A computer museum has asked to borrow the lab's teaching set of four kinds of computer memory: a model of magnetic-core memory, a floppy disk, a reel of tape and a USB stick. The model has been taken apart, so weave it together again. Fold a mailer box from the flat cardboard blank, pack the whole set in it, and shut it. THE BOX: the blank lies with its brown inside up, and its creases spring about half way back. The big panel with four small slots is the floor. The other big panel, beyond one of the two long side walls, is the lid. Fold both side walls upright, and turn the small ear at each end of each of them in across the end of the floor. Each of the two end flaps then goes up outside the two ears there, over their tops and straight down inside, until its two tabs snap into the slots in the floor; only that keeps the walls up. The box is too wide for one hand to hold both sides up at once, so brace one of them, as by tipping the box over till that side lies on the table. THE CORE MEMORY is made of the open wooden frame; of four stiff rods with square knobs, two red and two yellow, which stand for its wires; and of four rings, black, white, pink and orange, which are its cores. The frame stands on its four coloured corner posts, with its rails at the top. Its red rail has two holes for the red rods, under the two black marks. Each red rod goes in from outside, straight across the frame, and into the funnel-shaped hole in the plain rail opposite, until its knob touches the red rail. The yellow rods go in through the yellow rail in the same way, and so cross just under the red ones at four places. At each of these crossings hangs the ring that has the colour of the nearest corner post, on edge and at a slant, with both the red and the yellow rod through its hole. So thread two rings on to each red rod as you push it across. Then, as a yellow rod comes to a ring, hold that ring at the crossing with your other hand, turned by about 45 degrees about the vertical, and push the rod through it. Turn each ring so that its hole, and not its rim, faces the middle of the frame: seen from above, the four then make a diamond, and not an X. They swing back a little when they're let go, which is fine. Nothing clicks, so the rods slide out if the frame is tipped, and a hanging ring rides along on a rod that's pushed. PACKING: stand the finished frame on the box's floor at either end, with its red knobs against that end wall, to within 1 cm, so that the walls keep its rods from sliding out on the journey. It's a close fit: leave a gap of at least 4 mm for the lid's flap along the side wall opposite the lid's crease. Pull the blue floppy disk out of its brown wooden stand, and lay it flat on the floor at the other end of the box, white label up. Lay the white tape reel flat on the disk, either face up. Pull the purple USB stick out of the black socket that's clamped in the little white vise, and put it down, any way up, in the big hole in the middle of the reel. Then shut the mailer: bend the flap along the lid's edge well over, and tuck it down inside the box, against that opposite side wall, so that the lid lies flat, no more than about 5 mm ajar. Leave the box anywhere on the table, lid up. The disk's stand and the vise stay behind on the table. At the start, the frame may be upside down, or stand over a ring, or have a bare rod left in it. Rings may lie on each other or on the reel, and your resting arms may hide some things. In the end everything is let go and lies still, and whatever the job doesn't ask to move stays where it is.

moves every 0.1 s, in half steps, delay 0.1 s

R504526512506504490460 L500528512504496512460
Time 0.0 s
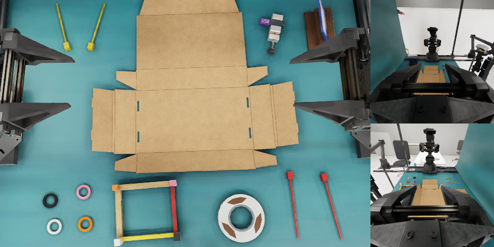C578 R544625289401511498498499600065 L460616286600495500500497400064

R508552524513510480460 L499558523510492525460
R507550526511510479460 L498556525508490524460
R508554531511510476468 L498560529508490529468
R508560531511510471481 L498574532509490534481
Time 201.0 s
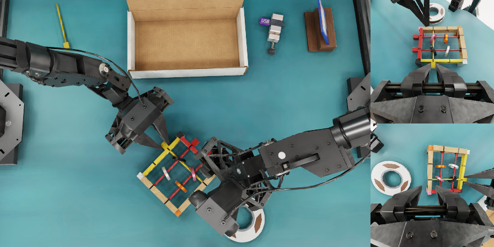C578 R515678255467594489426482565035 L491685272554566448430500428011

R498494567485504486500
R499500566487504487500
R497514560488504485500
R502524546490504486500
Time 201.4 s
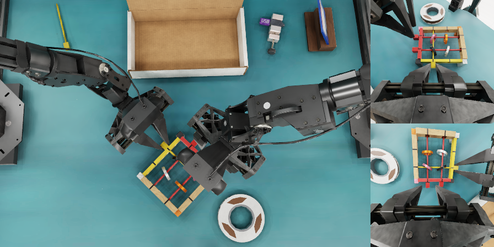C578 R514677268474595483426492567035 L491685273554566448430500428011

R501526536491504487500
R503518518494502491500
R505522503494500494500
R504524493
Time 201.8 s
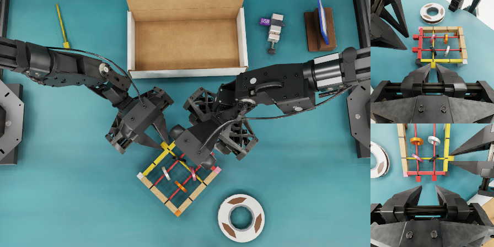C578 R513681275478596480428498569035 L491685273554566448430500428011

R504526490
R505524492
R510516492
R511510493
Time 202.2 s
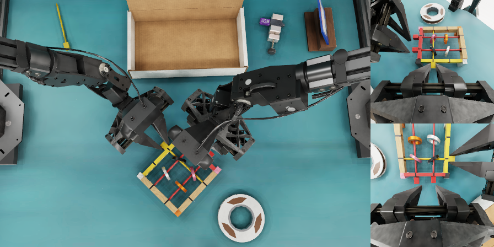C578 R512684275478595479427498569035 L491685272554566448430500428011

R509508489
R506508487
R504506483
R501506484
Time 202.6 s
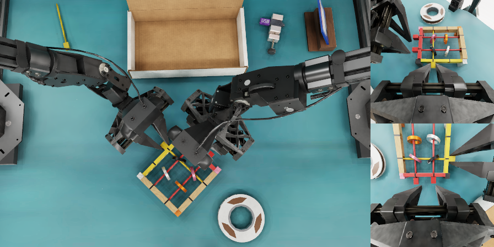C578 R512685275478595479427499569035 L491685272554566448430500428011

R501502479
R501502477
R501502479
R505502482
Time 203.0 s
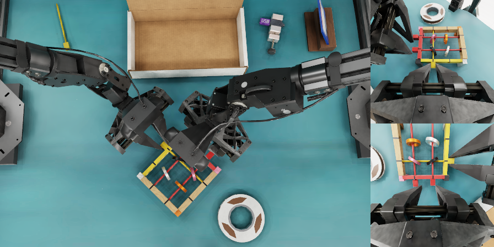C578 R511685274478595479428499569035 L491685272554566448430500428011

R507502485
R507502485
R507502485
R507502485
R506502487
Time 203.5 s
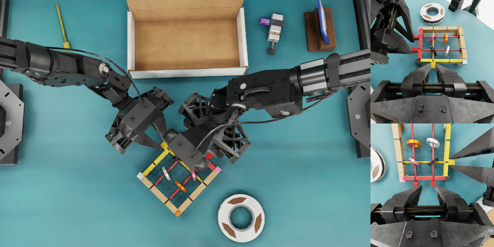C578 R511685274479595479427499569035 L491685272554566448430500428011

R505502492
R505502492
R503502495
R503502495
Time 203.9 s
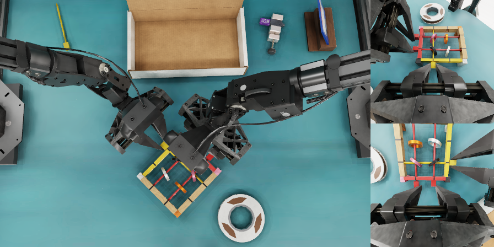C578 R511685273479595478428500569035 L491685272554566448430500428011

R504502498
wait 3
L501500498
L502500497
L505500496
L505500496
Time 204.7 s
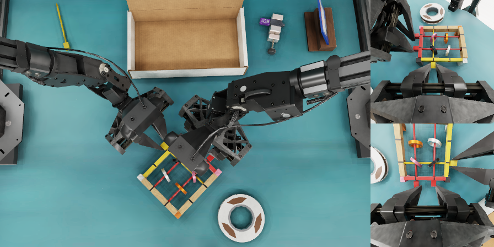C578 R511685272479595478427500569035 L491685272554566448430500428011

L505500496
L504500498
L502500497
L504500498
L504500498
L504500498
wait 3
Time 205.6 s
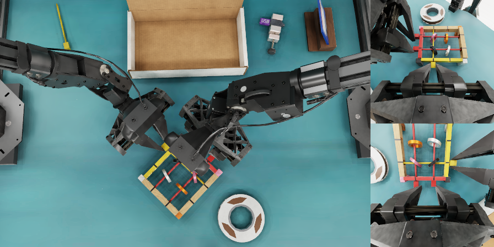C578 R511685272480595478427500569035 L491685272554566448431500428011

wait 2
R492472495500504500500 L500500500500500500516
R483444489501506498500 L500500500500500500516
R479442489 L500498500498500499513
R455454474501506506500
R439470459501512506500 L502496501
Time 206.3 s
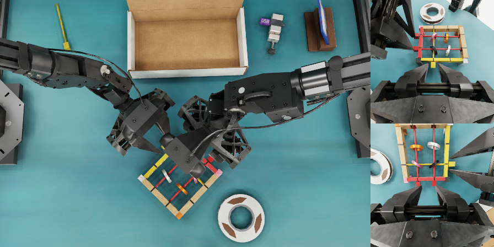C578 R510681271482596479430502571035 L491685272554566448431500428026

R427480447502512504500
R445486460502508504500
R448488462502506501500
R445488467502510501500
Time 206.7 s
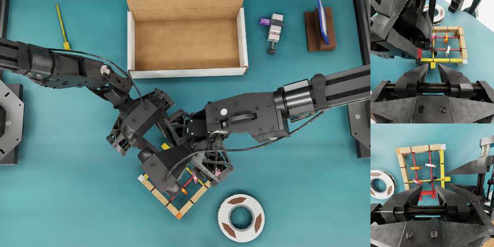C578 R502679263480596482435501576035 L491685271554565447431499428026

R447488468501510503500 L490472508502494501500
R454488471501506503500 L482446521501488503500
R467486481 L481452519501490503500
R474486486501504503500 L474480526502478508500
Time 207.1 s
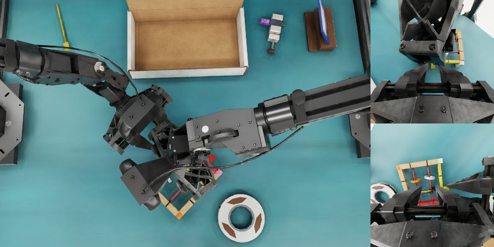C578 R495679258481597484439501579035 L491679273556565449433499426026

R474484488500504504500 L468500532501466513500
R476486489 L464504539500456514500
R479486489 L461506539499454513500
R483486494 L459508538499454513500
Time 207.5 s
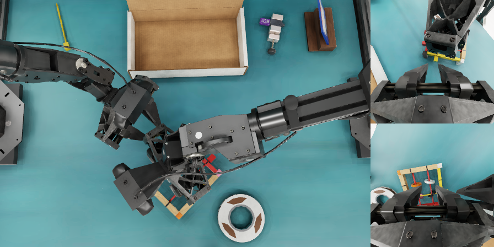C578 R493679257481597484440501580035 L486677278561569461450496414026

R486486496 L459510538499454513500
R488486497 L458510537497454512500
R488486497 L456512536497454512500
R489488498 L456512536498454511500
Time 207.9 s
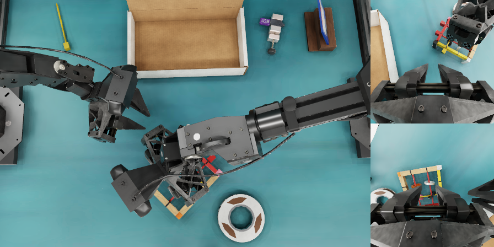C578 R492679256480597484440501580035 L480677286565573478477492403026

R496492500 L456512536498456511500
R497496501 L455514538498454511500
L455514538499454509500
L455514538499454509500
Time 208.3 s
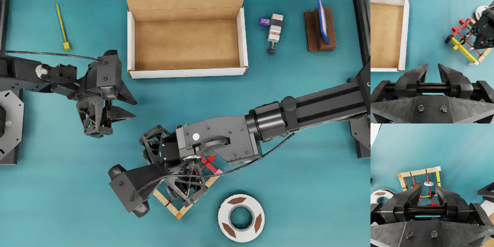C578 R491678256479596484440500580035 L474678292566575495506489401026

L453514537499454509500
R497496501 L454514539499454509500
L452514538499454509500
L452516538497454508500
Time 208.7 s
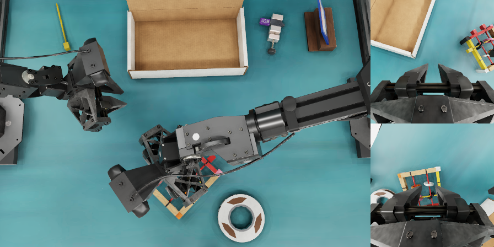C578 R491677256479596484440500580035 L468679299563577513534488407026

L452516538498454506500
L452516538501454506500
L451514540503456507500
L451514540505456508500
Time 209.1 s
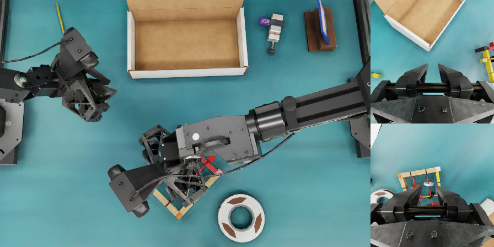C578 R491677256479596484440500580035 L461680306555578529560486421026

L451514540503454507500
L450516537505454508500
L452514538505454508500
L452514538506454509500
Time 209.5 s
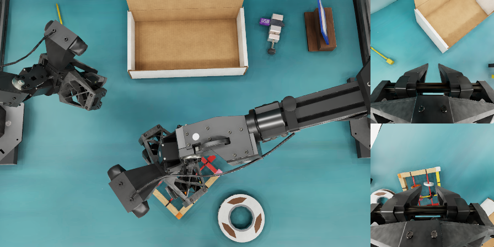C578 R491677256479596484440500580035 L454680313544578544580487442026

L452516538506454509500
L455512538509454508500
L459508538510456506500
L464506539512456508500
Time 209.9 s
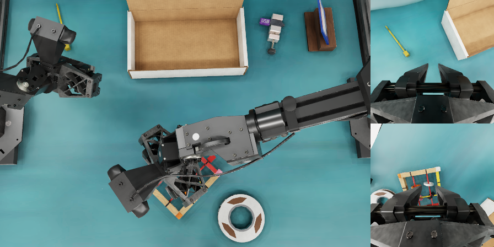C578 R491677256479596484440500580035 L446682319527578556594491467026

L465506537512454508500
L465504537512454508500
L463504536514456509500
L473504528510470506500
